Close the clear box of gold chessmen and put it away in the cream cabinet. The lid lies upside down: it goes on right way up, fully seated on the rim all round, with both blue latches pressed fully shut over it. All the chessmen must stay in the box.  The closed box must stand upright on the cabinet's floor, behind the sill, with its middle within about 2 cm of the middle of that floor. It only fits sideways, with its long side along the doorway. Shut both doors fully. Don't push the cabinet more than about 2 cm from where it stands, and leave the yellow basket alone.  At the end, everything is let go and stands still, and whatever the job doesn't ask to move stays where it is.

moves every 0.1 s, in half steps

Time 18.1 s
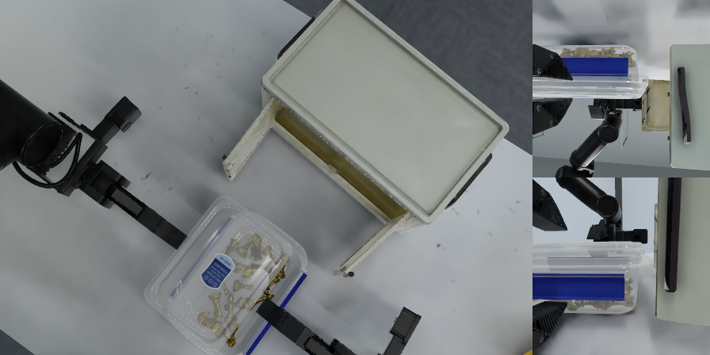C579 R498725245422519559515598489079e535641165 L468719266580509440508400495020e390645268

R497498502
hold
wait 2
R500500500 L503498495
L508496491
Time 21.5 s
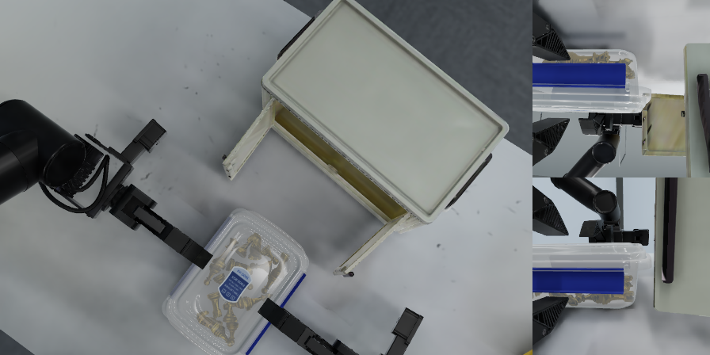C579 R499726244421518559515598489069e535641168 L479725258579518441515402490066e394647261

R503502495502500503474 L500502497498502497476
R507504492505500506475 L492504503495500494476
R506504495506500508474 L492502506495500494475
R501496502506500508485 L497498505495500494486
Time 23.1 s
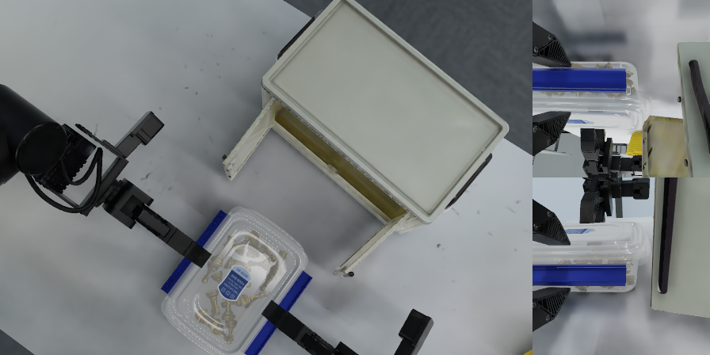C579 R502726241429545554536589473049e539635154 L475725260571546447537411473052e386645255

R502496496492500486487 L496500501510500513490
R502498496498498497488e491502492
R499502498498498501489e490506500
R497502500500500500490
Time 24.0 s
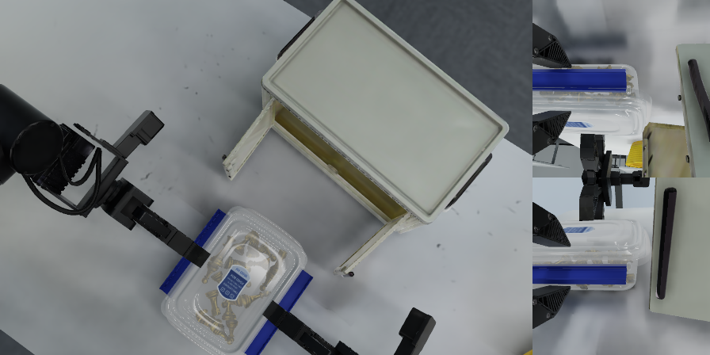C579 R503726241430548553539588471046e538635152 L475725261570549448540413471051e386645252

R486502508502498503520 L500500497498498497514
R480504510502498506514 L507502492495498494510
R483504514505500506505 L513504490494500492500
R491502507504500505479 L508502494496500495478
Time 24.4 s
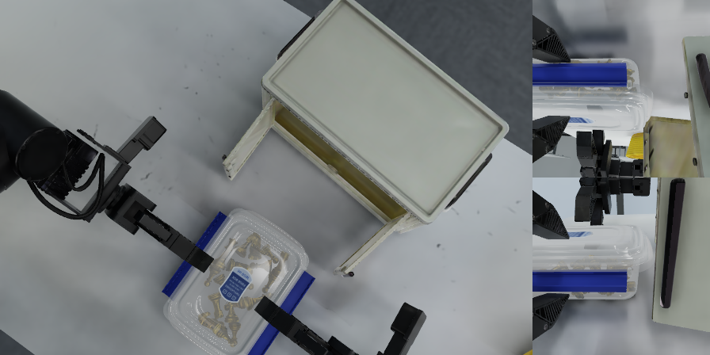C579 R500726243428544553536590474060e537636154 L477725258572544447536410474059e387645253

R498498501501500502478 L499500506500500500478
R504496499495500494479 L496498508505500506480e488496504
R503498498490500487487 L500494503509500511488e488496494
R502498496483500478486 L496492501516500520486
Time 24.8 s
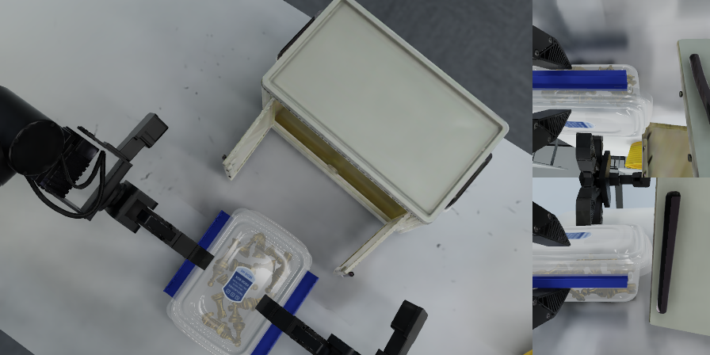C579 R500725243431551551541586469044e537635152 L476725260568553449543415469046e386645252

R502496493479500470489 L496490501521500527487
R504496492478498469486 L497490500521500527484
R503496490477498470486 L498490497519498528487e529508452
R502492493478498469485 L499490498521498530489e524504466
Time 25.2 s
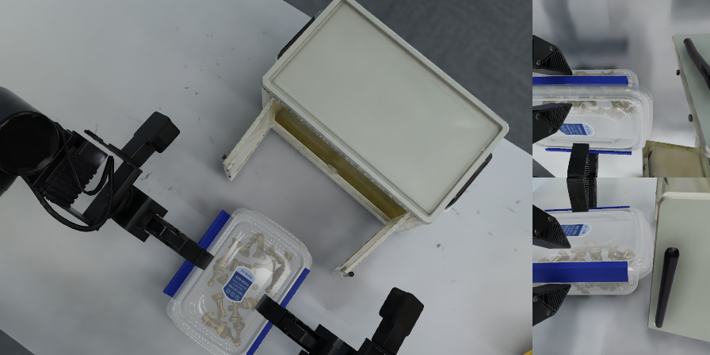C579 R501724243445572541558569457041e535635148 L475723260554573460559432457032e391646243

R501490494478500469487 L496492501522498531493
R504496492482500474485e472514499 L499490498517500522494
R507500489486498478485e476514501 L500486497512500516500
R518506481490500487490 L497488502505500506504
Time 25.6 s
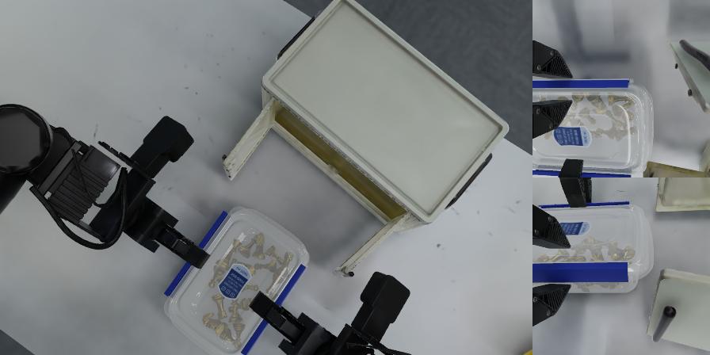C579 R501721243456583533567555451041e531637148 L474721261542585469569448450026e393647240

R526506477495500494490 L489494509500500500506
R513502487 L495492504e476494521
R496496501 L511488491500498500496e482496516
R485494510 L515492483
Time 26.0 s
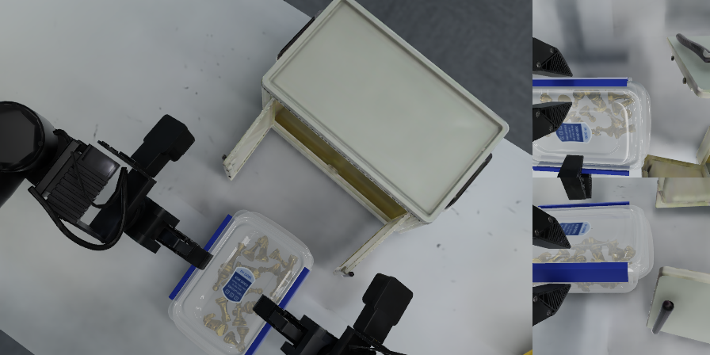C579 R501720242458585532568553450040e530637147 L475719260542585469569448450028e391646242

R481492512 L515492486
R485494510 L516490488
R489494509 L514492492e478496524
R491494507 L511494494e470494536
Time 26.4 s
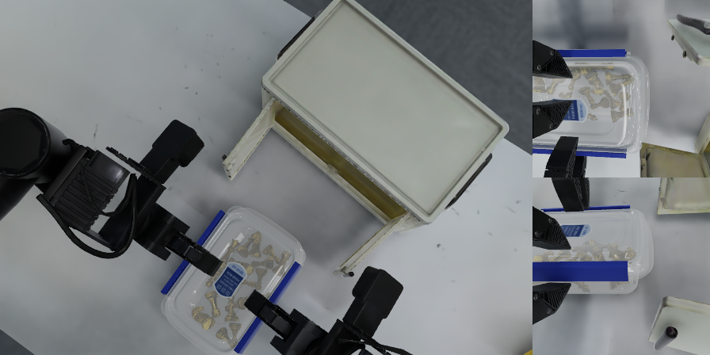C579 R499718244458585532569553450038e529638149 L479716258543585469569447451026e390646242

R491494507 L498500494
R489494509 L505496493
R489492509 L511494494e484496525
R491494507 L510494497e477494536
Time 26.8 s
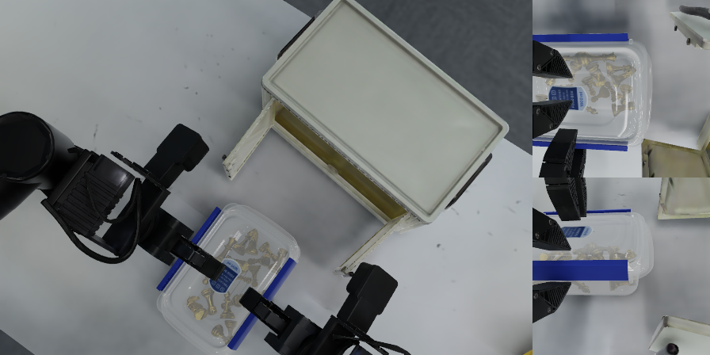C579 R497717245458585531569552450036e528639149 L481715256543585469569447451026e387645245

R495496507
R498498504 L497502502
hold
hold
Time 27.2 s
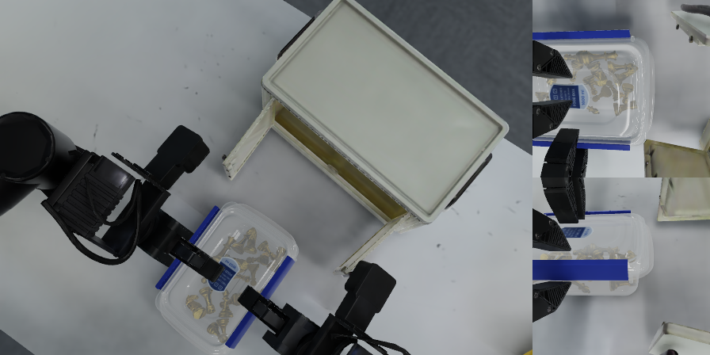C579 R496717246458585532569553450035e528639149 L480715256542585469569448450026e386645247

hold
hold
hold
hold
R505506496505500506490 L495500504
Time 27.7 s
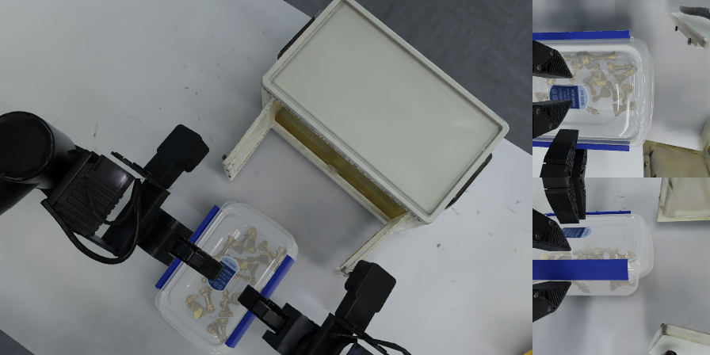C579 R496717246457584533568554450034e528639149 L480716256542585469569448450026e385645248

R509512493510500513490 L491500507
R519522482510500515490 L489498509e476490531
R521524481509500518490 L488498507e473488534
R521526481509500518490 L483500508
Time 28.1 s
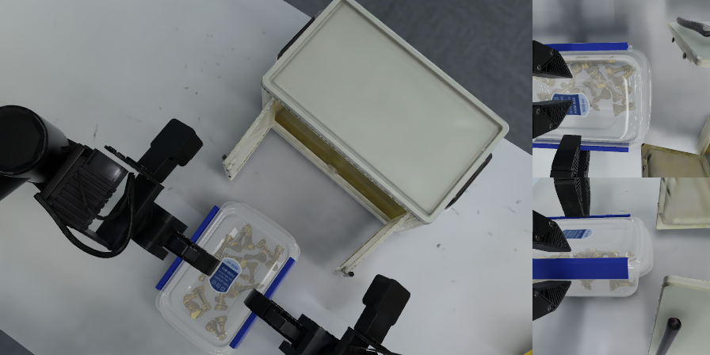C579 R498719245446574540560567456033e531637148 L478715258542585469569448450026e382643252

R522526483510500515490 L488498507
R519524485508500514490 L491496507
R515522486507500512490 L489496506
R511518489503502508490 L488498507498500501504e484490515
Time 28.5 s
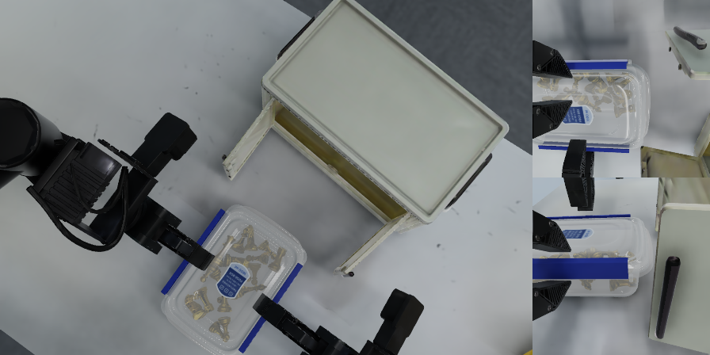C579 R500722243439565545552576462033e534635148 L476715260542585469569448450026e380642253

R508514491502500503490 L487498505e482490516
R507512492501500502514 L485500507500500500505
R507508492497500500513 L488498507
R513500490493500491508 L488506507
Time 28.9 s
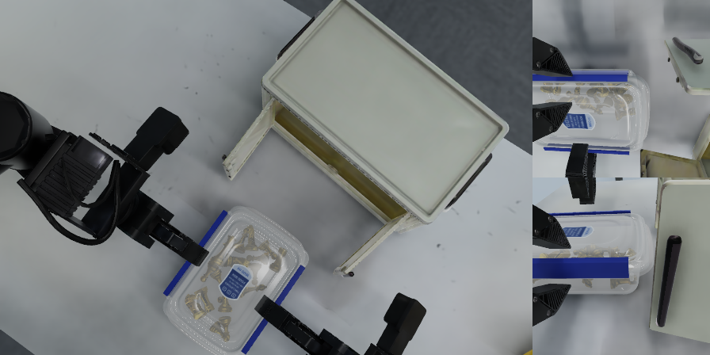C579 R501724242439565545552576461042e535635148 L474715262543585469569447451031e378641256

R519494488488498484500 L492510503
R517490492492498486500 L491512502
R512490496492500486500 L493512501
R507492492488500484500 L493514501
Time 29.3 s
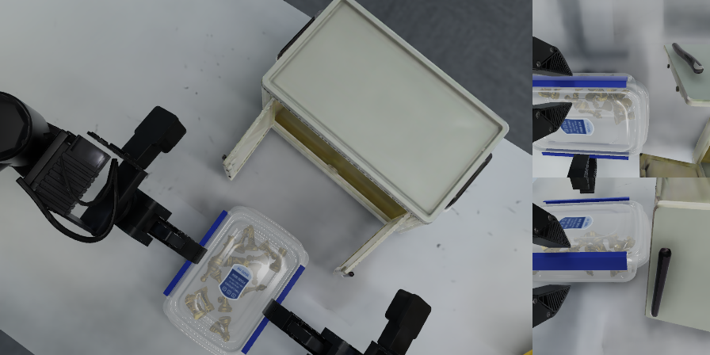C579 R505723241447576539561565455043e534635147 L473717263543585469569447451031e377641256

R502492496490498487500 L494512499
R502492499490500487492 L498512497
R506492498490500485492 L500514497
R502490499492500486494 L500514497
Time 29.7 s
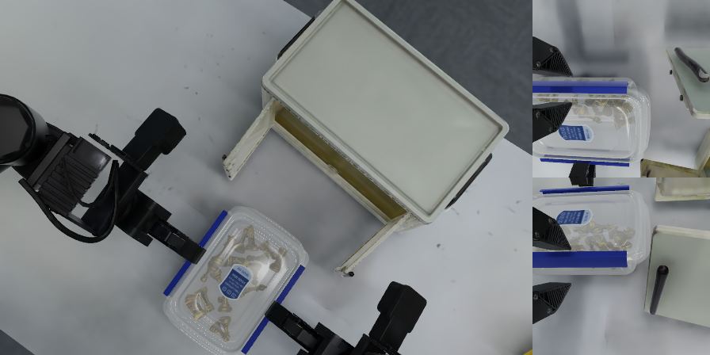C579 R506722240456584533568554451037e533636147 L473719263542585469569448450031e377641256

R499494498495500494500 L500508497
R497496500
hold
hold
R494502505 L500504500
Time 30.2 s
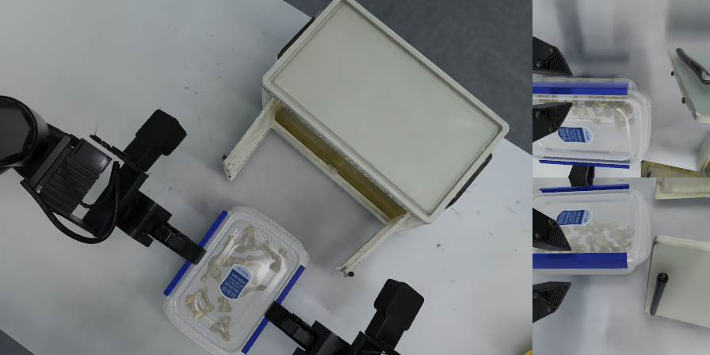C579 R506722240458585532569553450036e532636147 L473720263542585469569448451031e378641256

R489504511500498500500 L501508502
R480498516500498500491 L511500494500498500495
R475490517500498500491 L522488486500498500495
R481490512500500500493 L519488485
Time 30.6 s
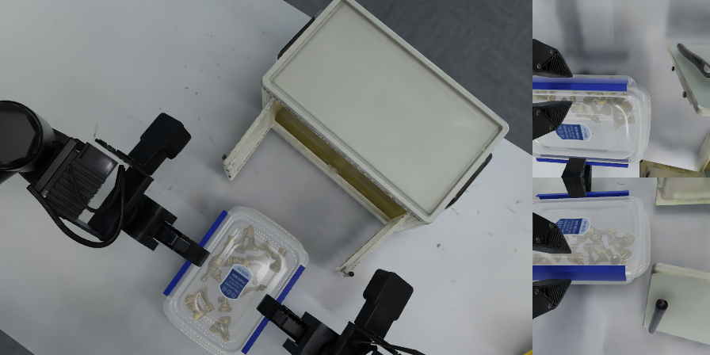C579 R503721243458585531569552450029e530638149 L474720261542585470570448451027e379642255

R483490511 L517488489
R480488513 L519486488
R475486514 L523484484
R473484514502498506500 L524482482
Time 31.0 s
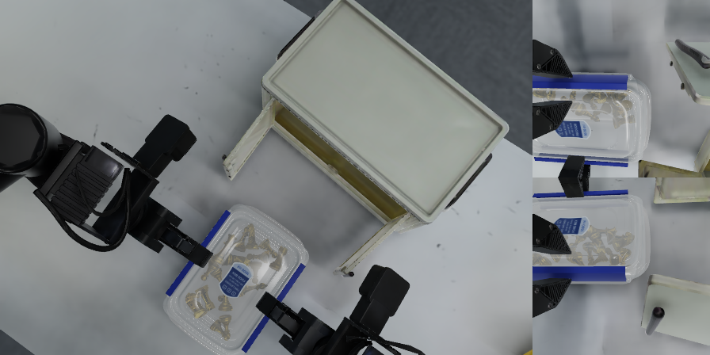C579 R503721243461587530571549449028e529639150 L475720261540587472571451450027e380642254

R470482516503498508500 L524480479496502495500
R465480517503498508500 L527478476495502494500
R461480518505498509500 L531476471494502492500
R458476520505498509495 L532474470494502492500
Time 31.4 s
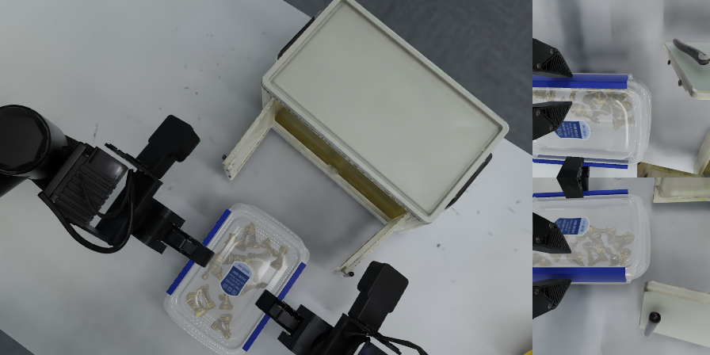C579 R503721244462588528571547449030e529639151 L476720262539588473572453450029e381643253

R456476522506498511505 L534472469493502491500
R456474522507498512500 L532474470493502491500
R455476520507498512500 L531474468491502489495
R455476517507498512500 L530474467491502489505
